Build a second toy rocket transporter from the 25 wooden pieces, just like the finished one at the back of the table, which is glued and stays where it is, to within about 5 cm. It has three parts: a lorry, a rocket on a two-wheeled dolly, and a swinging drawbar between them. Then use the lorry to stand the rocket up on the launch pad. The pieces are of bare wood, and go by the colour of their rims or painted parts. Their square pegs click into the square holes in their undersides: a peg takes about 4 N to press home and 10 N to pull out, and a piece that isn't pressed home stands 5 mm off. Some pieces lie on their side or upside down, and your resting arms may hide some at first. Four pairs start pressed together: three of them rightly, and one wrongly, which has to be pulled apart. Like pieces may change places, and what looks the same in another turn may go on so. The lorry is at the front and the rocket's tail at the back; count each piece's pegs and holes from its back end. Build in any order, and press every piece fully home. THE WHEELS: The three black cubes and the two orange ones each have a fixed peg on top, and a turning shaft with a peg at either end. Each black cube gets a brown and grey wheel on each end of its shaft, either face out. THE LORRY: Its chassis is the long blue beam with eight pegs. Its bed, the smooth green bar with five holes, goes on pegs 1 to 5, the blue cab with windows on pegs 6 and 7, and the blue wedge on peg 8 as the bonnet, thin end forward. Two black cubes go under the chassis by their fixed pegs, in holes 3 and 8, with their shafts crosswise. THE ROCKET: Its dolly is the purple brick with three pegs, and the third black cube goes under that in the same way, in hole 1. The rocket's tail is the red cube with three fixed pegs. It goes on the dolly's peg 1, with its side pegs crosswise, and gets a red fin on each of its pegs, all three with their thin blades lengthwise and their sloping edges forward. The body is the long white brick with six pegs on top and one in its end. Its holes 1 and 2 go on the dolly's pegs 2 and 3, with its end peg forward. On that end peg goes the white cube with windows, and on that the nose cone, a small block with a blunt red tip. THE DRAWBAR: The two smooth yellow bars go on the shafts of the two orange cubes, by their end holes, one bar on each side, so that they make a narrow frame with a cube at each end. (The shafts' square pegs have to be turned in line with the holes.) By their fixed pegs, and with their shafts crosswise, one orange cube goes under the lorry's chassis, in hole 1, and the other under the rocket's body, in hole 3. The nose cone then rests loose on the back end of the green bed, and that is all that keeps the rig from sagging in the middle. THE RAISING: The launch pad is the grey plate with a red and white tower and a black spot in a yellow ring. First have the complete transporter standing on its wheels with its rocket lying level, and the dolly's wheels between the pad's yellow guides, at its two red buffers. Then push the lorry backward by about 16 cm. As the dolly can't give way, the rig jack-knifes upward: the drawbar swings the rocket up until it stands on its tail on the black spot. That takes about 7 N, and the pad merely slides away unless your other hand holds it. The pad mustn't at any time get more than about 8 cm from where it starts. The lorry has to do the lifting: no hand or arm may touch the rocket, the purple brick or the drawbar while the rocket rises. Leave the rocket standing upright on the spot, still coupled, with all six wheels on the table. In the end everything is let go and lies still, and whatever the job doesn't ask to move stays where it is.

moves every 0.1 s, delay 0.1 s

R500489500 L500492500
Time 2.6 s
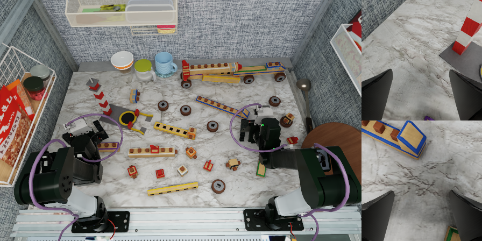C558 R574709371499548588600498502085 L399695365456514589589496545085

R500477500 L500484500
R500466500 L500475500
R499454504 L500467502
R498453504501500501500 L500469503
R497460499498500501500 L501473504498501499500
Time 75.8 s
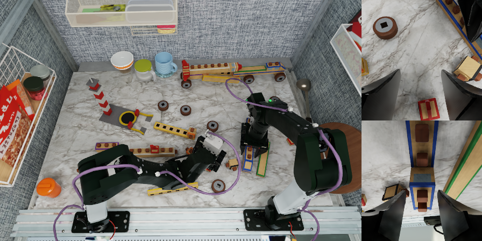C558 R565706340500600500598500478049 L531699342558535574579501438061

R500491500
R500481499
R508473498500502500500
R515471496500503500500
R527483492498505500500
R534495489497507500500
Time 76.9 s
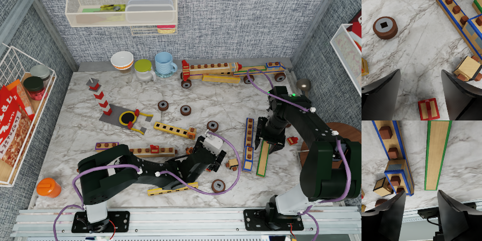C558 R577697339499600503595501469049 L531699342558535574579501438061

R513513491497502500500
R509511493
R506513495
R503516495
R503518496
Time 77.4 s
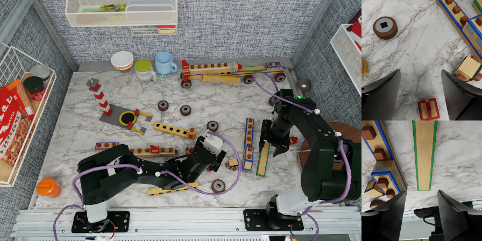C558 R581698338499600501594501467049 L531699342558535574579501438061

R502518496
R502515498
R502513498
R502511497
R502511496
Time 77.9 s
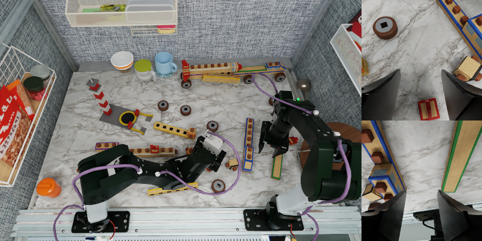C558 R581700338500600502595501467049 L531699342558535574579501438061

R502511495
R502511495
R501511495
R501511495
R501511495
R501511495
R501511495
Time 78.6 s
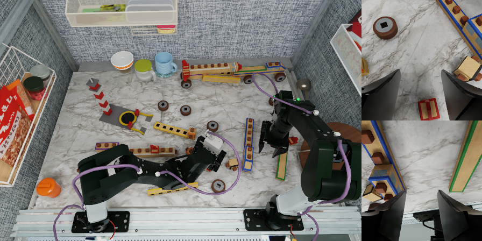C558 R581700338500600502595501467049 L531699342558535574579501438061

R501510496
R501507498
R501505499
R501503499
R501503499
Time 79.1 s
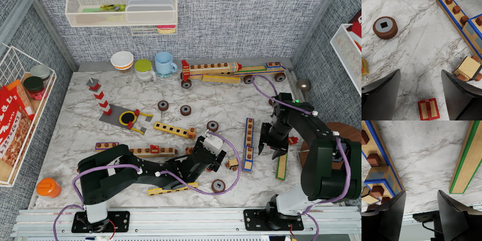C558 R581702337500600501594501467049 L531699342558535574579501438061

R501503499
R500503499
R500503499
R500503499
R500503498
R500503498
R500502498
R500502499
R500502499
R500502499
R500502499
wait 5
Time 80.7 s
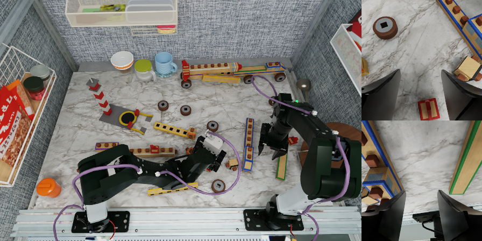C558 R581703337499600500594501467049 L531699342558535574579501438061

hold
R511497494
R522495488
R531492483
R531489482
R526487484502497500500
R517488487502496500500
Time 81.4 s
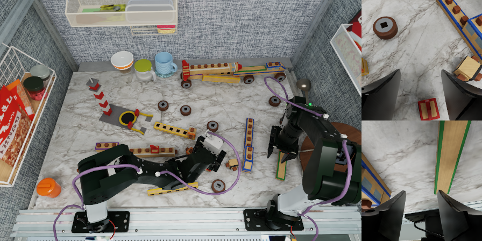C558 R590703333499600500593501464049 L531699342558535574579501438061

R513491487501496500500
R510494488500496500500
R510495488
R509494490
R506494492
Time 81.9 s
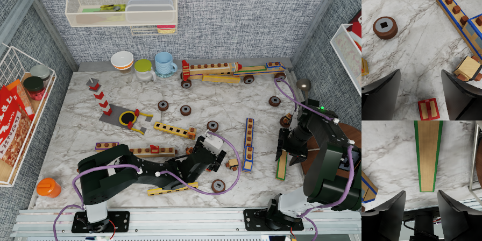C558 R596702330499600500594501466049 L531699342558535574579501438061

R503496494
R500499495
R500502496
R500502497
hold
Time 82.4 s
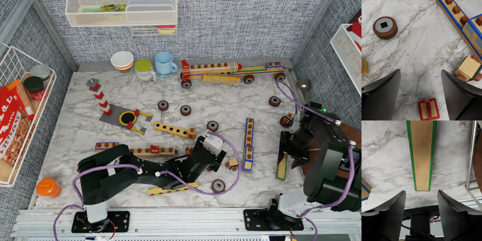C558 R597703327498600498595501467049 L531699342558535574579501438061

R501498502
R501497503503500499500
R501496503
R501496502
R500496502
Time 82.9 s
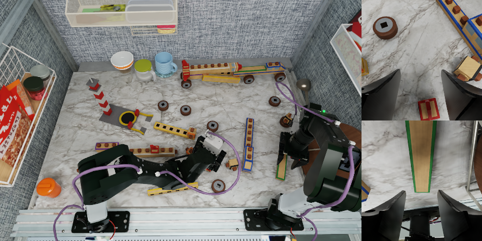C558 R597704327499600498595501467049 L531699342558535574579501438061

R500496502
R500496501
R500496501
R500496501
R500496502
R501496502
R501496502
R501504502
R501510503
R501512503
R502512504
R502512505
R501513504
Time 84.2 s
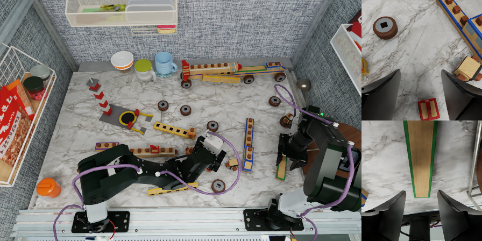C558 R598707327499600500595501468049 L531699342558535574579501438061

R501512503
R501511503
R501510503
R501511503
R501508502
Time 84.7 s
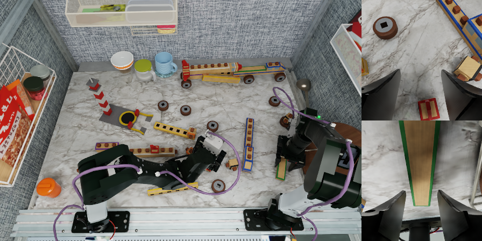C558 R598712328499600500595501468049 L531699342558535574579501438061

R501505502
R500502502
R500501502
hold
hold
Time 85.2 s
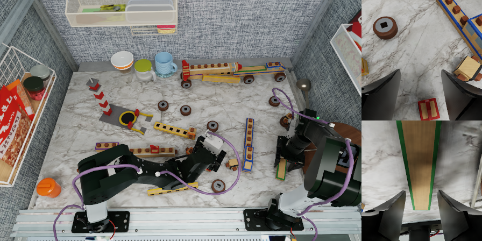C558 R598713328500600501595501467049 L531699342558535574579501438061

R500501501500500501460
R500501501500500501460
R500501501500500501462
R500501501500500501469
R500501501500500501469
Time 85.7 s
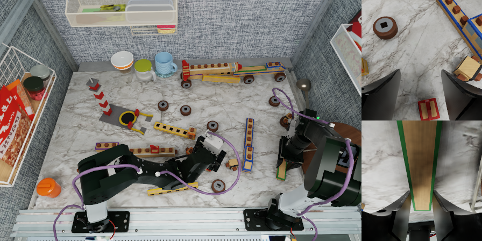C558 R598713328499600501595501468032 L531699342558535574579501438061

R500501501500500500469
R499487502
R499473503
R493468515
R489465530501498499490
R484468538
R478476539500498500490
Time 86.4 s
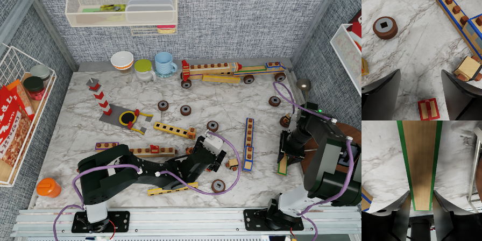C558 R597706333499600502595501470032 L531699342558535574579501438061

R477483537498500500490
R475485536497500500490
R481487527
R480486527499501500490
R479486527499501500490
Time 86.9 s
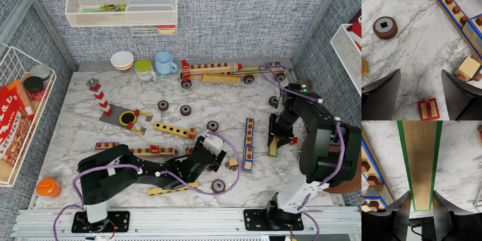C558 R589702348499600502597502475032 L531699342558535574579501438061

R474484535
R478487528
R477488525500500499490
R479488519
R478488523499500499490
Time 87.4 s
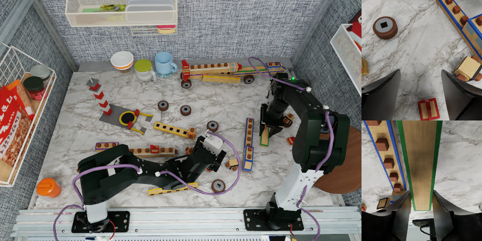C558 R582700359499600501597502477032 L531699342558535574579501438061

R482490518
R484494513
R486496508
R486497509
R486497510500501500490
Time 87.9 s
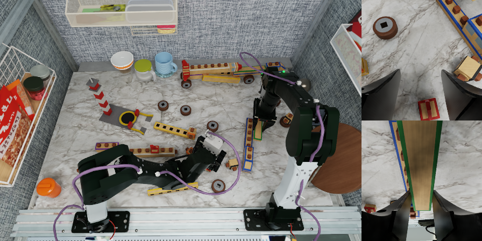C558 R576700365498600501597502478032 L531699342558535574579501438061

R489498507
R491499506
R492501504
R492503504
R491504503
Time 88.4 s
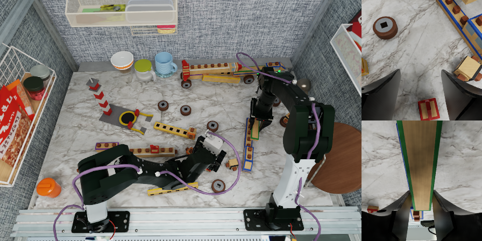C558 R575701366498600500597502478032 L531699342558535574579501438061

R493504503
R494503501
R494502500
R495501500
R495501500
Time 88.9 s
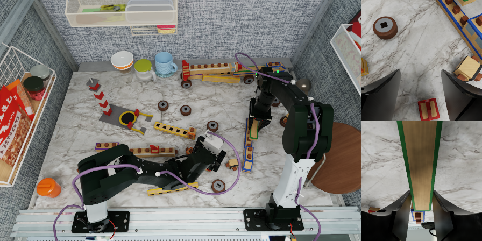C558 R574702367498600501597502478032 L531699342558535574579501438061

R495501500
R495501500
R495501500
R495501500
R495500500
R497500500
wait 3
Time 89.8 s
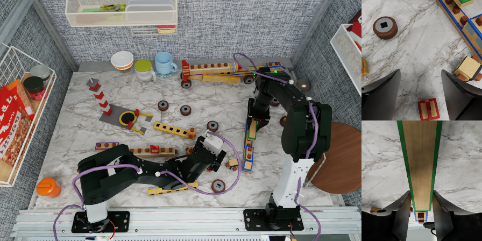C558 R572702367498600500597502477032 L531699342558535574579501438061

R499502498501500499490
R497504497
R496504496502500499490
R496502497503500499490
R497501500504500499490
R499498502505500499490
R500497503505500500490
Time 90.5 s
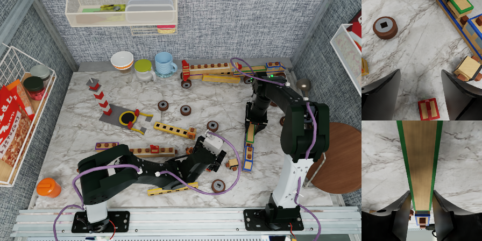C558 R571706365499600499597501477032 L531699342558535574579501438061

R501496502504500500490
R501496502504500500490
R501496502504500500490
R501496502503500500490
R501496503503500500490
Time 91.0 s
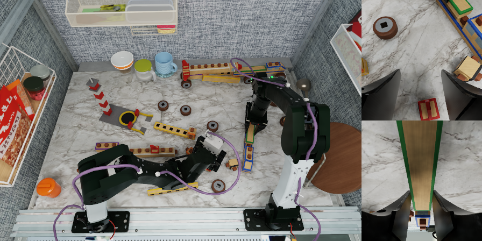C558 R571706365499600500597501477032 L531699342558535574579501438061

R501496503503500500490
R501496503503500500490
R501496503503500500490
R501496503503500500490
R501496503503500500490
R500496503503500500490
R500496503503500500490
R500496503
R501496503
R501496503
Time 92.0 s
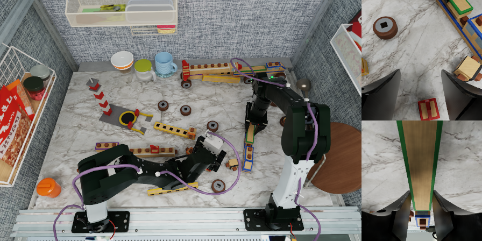C558 R571706365499600501597501477032 L531699342558535574579501438061

R500496503
R500496503
R500496503
R500496503
R501496503
R501496503
R500496502
R501497501
R501497500
R501497500
R501497500
R500497500
R501497500
R501497500
R500497500
R500497500
R501497500
R501497500
R500497500
R500497500
R500497500
R501501499499500499490
R501506498497500499490
R501508497497500499490
R501510497496500499490
R501514496496500499490
R501518495495500499490
R502522495494500499490
R502526494494500498490
R502530494493500498490
R502534493493500498490
R503539492492500498490
R503543492492500498490
R503547491491500498490
R503551490491500497490
R503551490491500497490
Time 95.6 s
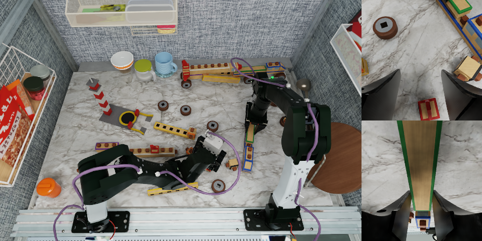C558 R571706365499600502597502477032 L531699342558535574579501438061

R504550490490500497490
R504550490490500497490
R504550490490500497490
R503542492491500498490
R502534493493500498490
R502527495494500498490
R501519496495500499490
R501512497497500499490
R500504499498500500490
R500504499
R500505499
R500505499
R500505499
R500505499
R500505499
R500505499
R500505499
R500504499
R500504499
R500504499
R500504499
R500504499
R500491499499500500490
R500478500
R500467499
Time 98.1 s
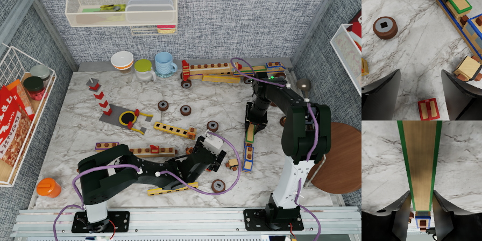C558 R571706365499600502597502477032 L531699342558535574579501438061

R500457499
R494463499502500500490
R489473498
R489481496
R492483497
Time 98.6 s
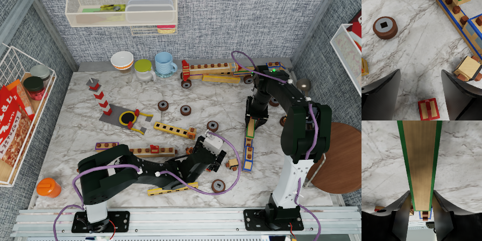C558 R570700367499600502597502477032 L531699342558535574579501438061

R498489499
R503494499
R504498500
R505501498
R505503498
R505504497
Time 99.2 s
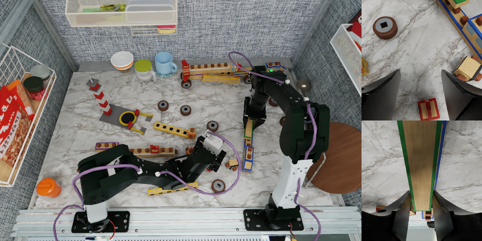C558 R568700367499600502597502477032 L531699342558535574579501438061

R506503499
R507504499
R507503499
R506501499
R505499498
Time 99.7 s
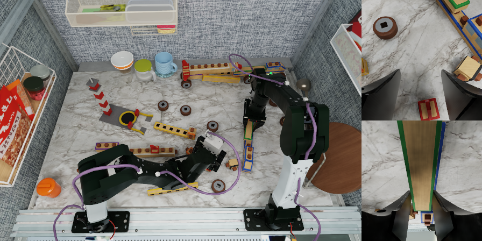C558 R569703367499600502597502477032 L531699342558535574579501438061

R504497498
R504497497
R504496497
R504496497
R504496497
R504496497
R504496497
R504496497
R503496498
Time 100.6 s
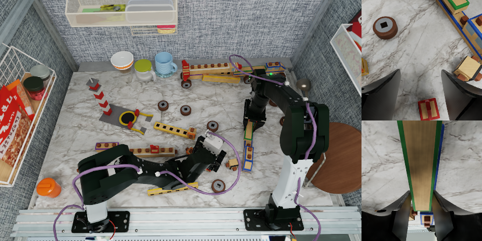C558 R569704367499600502597502477032 L531699342558535574579501438061

R502495499
R501494500
R500494501
R500493501
R500493501
R500493501
R500493501
R500493501
R500494501
R500494501
R500494501
R500494501
R500494501
R500494501
R500496500
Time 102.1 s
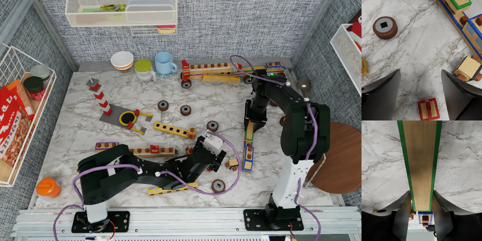C558 R570703366499600502597502477032 L531699342558535574579501438061

hold
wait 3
R502503500500499499490
R504506500
R504508500
R505508501
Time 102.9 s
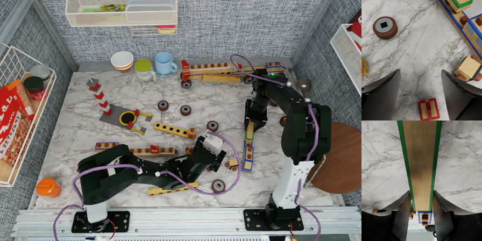C558 R570703366499600503597502478032 L531699342558535574579501438061

R504508502
R503508503
R502507503
R502505503
R502504503
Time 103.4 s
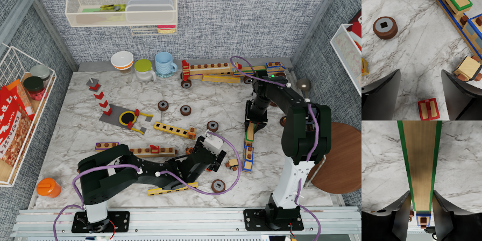C558 R571705366499600504598502478032 L531699342558535574579501438061

R502504502
R502504502
R502504501
R502504502
R502504501
R502504501
R502504501
R502504501
R502504501
R502504501
R502503501
R501503501
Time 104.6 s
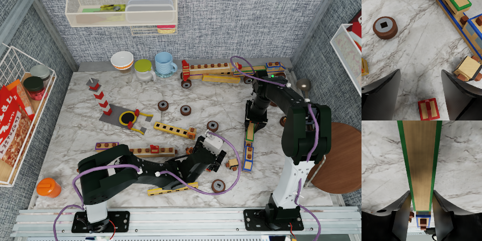C558 R571705366499600504598502478032 L531699342558535574579501438061

R501503500
R500503500
R500503500
R500503500
R500503499
R500503499
R500503499
R500503499
R500503499
R500503499
R500502499
R500502499
R500502499
R500502499
R500502499
R500502499
R500502499
R500502499
R500502499
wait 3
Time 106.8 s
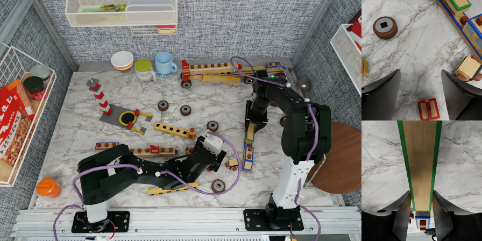C558 R571705367499600504598501478032 L531699342558535574579501438061

hold
R500500498
R500500497500501500490
R500500497
R500499498
R500497501
R500496502
R500496502
R500496502
R500496502
R500496502
R500496502
R500496502
R500496502
R500497502
R500497502
R499497501
R499497502
R499497502
R499497501
R499497501
R499497501
R499497502
R499497502
R499497501
R499497502
R499497501
R500497501
R499497501
R499497502
R499497502
R499497502
R499497501
R500497501
R499497501
R499497501
R500497501
R499497501
R499497501
R499497501
R499497501
R500501500500501500490
R500505499498500500490
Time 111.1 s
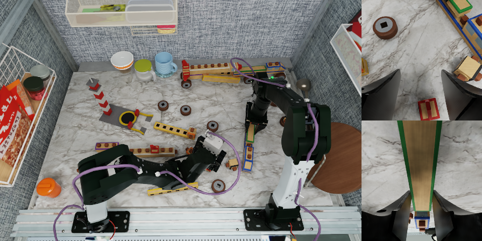C558 R571706366500600503597501478032 L531699342558535574579501438061

R500507497
R500509497497500500490
R500513496496500500490
R500517495496500499490
R501521494495500499490
R501525493495500499490
R501529492494500499490
R501533491494500498490
R501538490493500498490
R502542489492500498490
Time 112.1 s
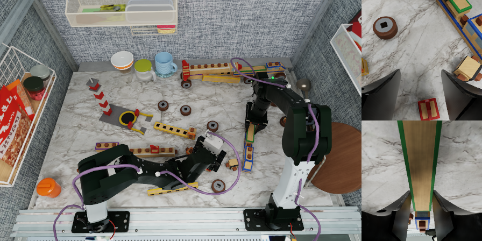C558 R571706366500600504597501477032 L531699342558535574579501438061

R502546488491500498490
R502550487490500498490
R502550487489500498490
R502549486489500498490
R502549486489500498490
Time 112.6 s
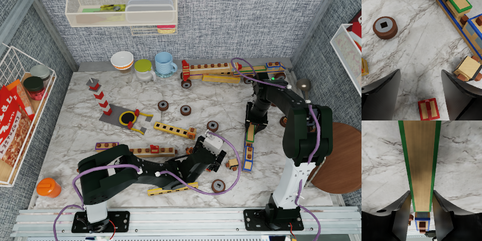C558 R571706366500600506597502477032 L531699342558535574579501438061

R502549486489500498490
R501542489491500498490
R501534491492500498490
R500526493494500499490
R500519495495500499490
R500511497497500499490
R499504499498500500490
R499504499
R499505499
R499505499
R499505499
R499505499
R499505499
R499504499
R499504499
R499504499
R499504499
R499504499
R500504499
R500504499
R500491499499500500490
R499478499
R499467499
R500459501
R494467502502500500490
R488477501
R489485499
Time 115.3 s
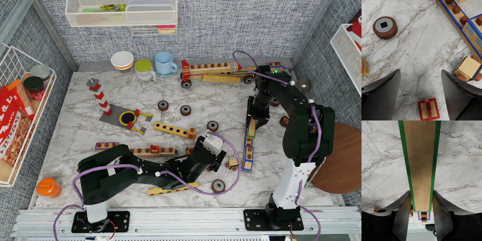C558 R571699367500600506597502476032 L531699342558535574579501438061

R490486499
R496492501
R500498502
R501501502503499500490
R502504502
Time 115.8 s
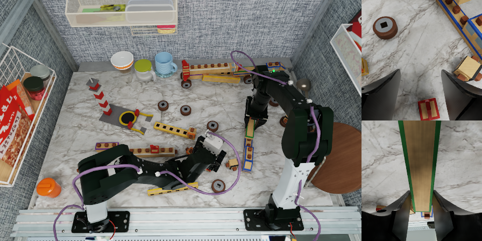C558 R569698366500600505597501476032 L531699342558535574579501438061

R503506501
R503506501
R503506502
R504507502
R504505502
